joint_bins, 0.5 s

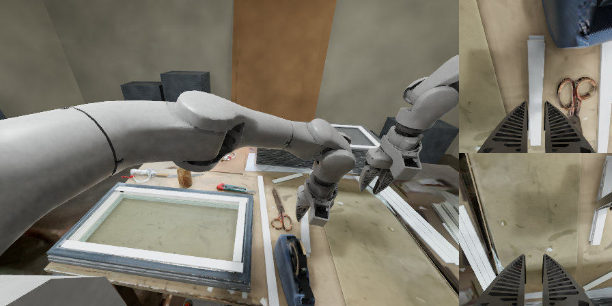R joints 45 -65 -146 -83 -30 55 40, 262 -450 131, 17 -5 -98, 26 96 -1, 33. L joints -2 -22 112 -50 17 -27 -61, 220 -235 27, 25 -6 -97, 28 96 1, 32. Base. Camera -234 28 573, 86 1 -51, 1 -100 -1

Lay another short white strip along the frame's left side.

128 128 128 128 128 128 128 71 127 129 127 126 128 129 128 52 128 128 128
